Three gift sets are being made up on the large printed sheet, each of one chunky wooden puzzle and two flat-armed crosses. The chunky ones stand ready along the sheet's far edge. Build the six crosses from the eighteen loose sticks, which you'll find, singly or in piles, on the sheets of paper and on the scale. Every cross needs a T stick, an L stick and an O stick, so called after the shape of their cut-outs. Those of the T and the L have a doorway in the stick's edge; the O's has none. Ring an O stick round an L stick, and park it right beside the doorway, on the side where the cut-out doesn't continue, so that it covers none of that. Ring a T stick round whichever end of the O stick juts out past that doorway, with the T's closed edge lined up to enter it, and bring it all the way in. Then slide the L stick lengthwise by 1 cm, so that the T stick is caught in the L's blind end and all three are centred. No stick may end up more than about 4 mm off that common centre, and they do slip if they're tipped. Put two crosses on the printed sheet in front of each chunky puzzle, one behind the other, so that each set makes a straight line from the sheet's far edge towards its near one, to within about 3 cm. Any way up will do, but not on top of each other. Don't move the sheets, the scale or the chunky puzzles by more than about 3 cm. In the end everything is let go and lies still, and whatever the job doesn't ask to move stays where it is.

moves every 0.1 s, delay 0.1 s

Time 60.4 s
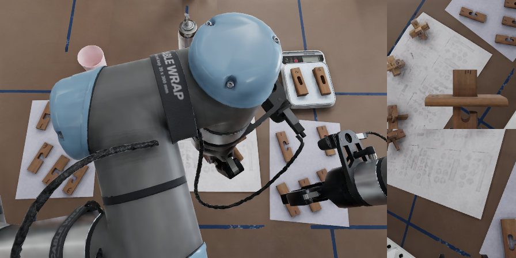C570 R558670271462593498589537528045 L508630287499600502559502420028

R542559478504488465500 L512499490502446499490
R525532487502492480500 L513500491501446499490
R513515494501496490500 L514500493501447499490
R506507497501498495500 L514500495501449499490
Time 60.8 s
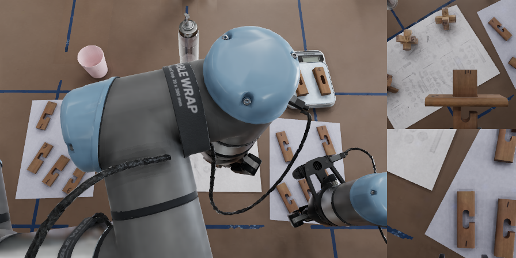C570 R570688265497600500592503538045 L511630285499600503589503454028

R502502499 L512500496501457500490
L510500497500464500490
L507500498500476500490
L504500499500485500490
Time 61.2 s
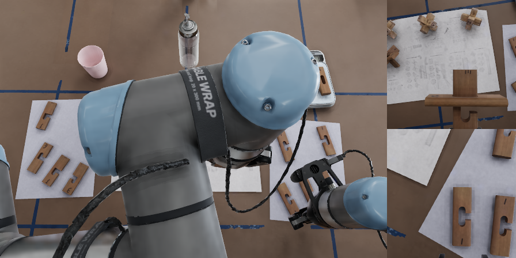C570 R571689264501600500592499539045 L514630284498600504599502490028

R498499500 L502500499500492500490
R498499500 L501500499500496500490
hold
hold
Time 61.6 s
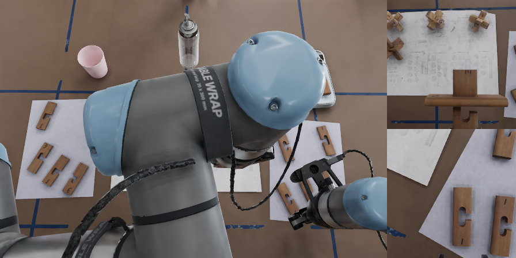C570 R571689264501600500592499539045 L514630284498600504600502499028

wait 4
R501502502
R500504504
R499513508
R498521513
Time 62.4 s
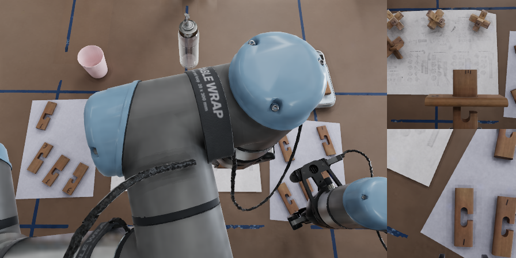C570 R570689264500600500592500539045 L515630283498600503600502500028

R497528514500501500500
R497533514
R498531511
R499527508
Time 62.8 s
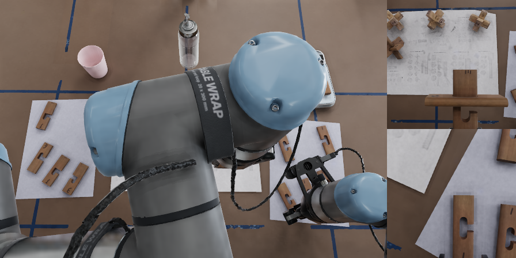C570 R570695267500600500592500539045 L514630283498600503600502500028

R500520505
R500515503
R501509502
R501506501
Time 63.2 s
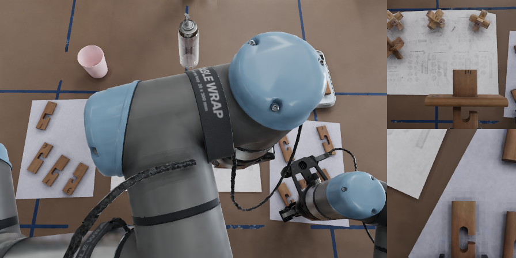C570 R569700269500600500592500539045 L514630283498600503600502500028

R501503501500500500460
R501502500500500500460
R501501500500500500460
hold
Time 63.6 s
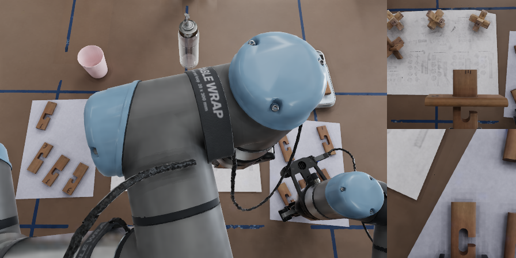C570 R569701269500600500592500539039 L514630283498600503600502500028

R501501500500500500468
R501501500500500499473
R501501500500500499473
R501495500500500499473
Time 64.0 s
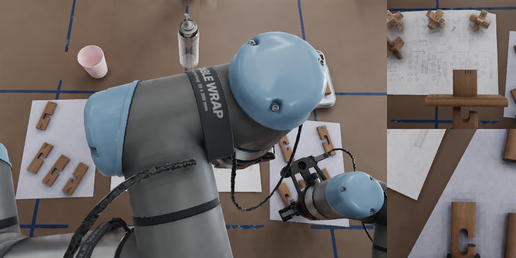C570 R569701269499600500592500539028 L515630283498600503600502500028

R501490500
R497470503501497504490
R493451505503494508490
R482419513509485521490
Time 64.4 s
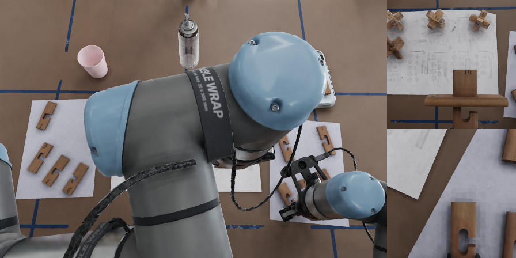C570 R569699269499600500592501539028 L515630283498600504600502500028

R472392520515478532490
R463378526522471542490
R458371530528467548490
R454375533536465551490
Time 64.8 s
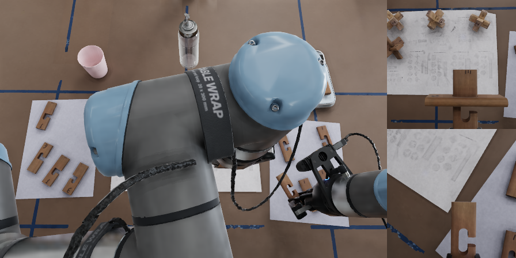C570 R563677273475597508583516554028 L515630283498600504600502500028

R452380534542464553490
R453397534547468552490
R455413534550471551490
R456434533551477547490
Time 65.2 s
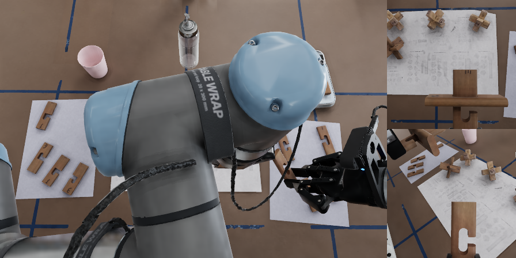C570 R551649282433571522552524582028 L515630283498600504600502500028

R455449533550482545490
R456468528540488535490
R456482524529493526490
R463492517518496516490
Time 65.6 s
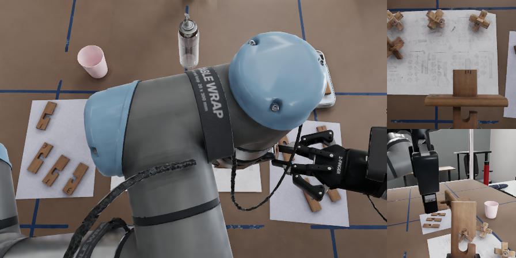C570 R539636290409530529532504595028 L515630283498600504600502500028

R468497513510498509490
R478499508505499505490
R486500505503500502490
R492500502
